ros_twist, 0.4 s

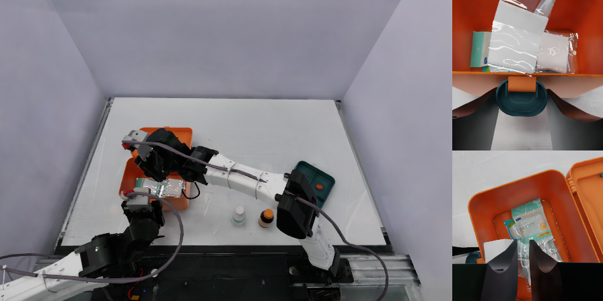R 267 238 189, 27 81 -52, 94 -33 -2, 9. L 186 232 106, 94 0 -33, 1 -100 2, 49. Camera -96 9 839, 56 -2 -83, -2 -100 2

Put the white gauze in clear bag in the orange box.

right_twist: {linear: {x: 0.005, y: 0.020, z: -0.147}, angular: {x: -0.33, y: 0.09, z: 0.00}}
right_gripper: {position: 0.000}
left_twist: {linear: {x: 0.000, y: 0.000, z: 0.001}, angular: {x: 0.00, y: 0.00, z: 0.00}}
left_gripper: {position: 0.005}
